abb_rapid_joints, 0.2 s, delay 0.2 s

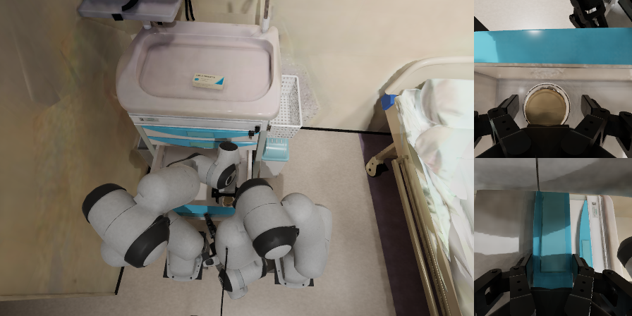R joints 75 27 37 -155 -101 70 37, 97 150 169, 88 48 9, -9 -1 100, 49. L joints -33 -25 -4 -167 -16 124 109, 181 68 150, -35 0 -94, -1 100 0, 78. Camera -174 28 1250, 47 1 -88, 6 -100 2
T_ROB_R: MoveAbsJ [75.4,26.5,37.0,-155.4,-100.7,70.4,37.0], vmax, fine, tool0;
T_ROB_R: g_MoveTo 49.1;
T_ROB_L: MoveAbsJ [-33.3,-25.2,-3.8,-167.2,-16.2,124.3,109.3], vmax, fine, tool0;
T_ROB_L: g_MoveTo 78.5;

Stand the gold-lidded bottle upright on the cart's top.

T_ROB_R: MoveAbsJ [76.2,26.7,37.9,-155.2,-100.6,70.4,36.9], vmax, fine, tool0;
T_ROB_R: g_MoveTo 8.7;
T_ROB_L: MoveAbsJ [-33.6,-23.4,-3.9,-166.7,-16.4,125.4,109.6], vmax, fine, tool0;
